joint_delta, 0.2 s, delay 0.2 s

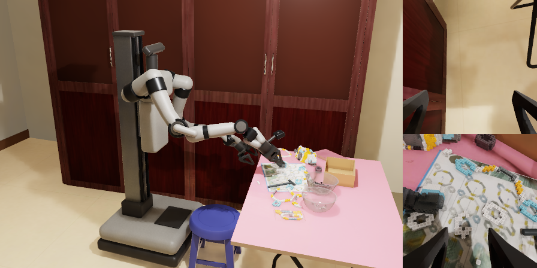R joints -29 7 -16 -80 0 50 -32, 703 -66 78, 57 45 -69, 62 -78 0, 42. L joints 21 16 4 -117 -3 45 -2, 518 279 -88, 73 14 -67, 1 -98 -20, 89. Torso joints 400. Base. Camera 938 -1772 820, -32 88 -34, 94 34 0

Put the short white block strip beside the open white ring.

R568594519372545542504501
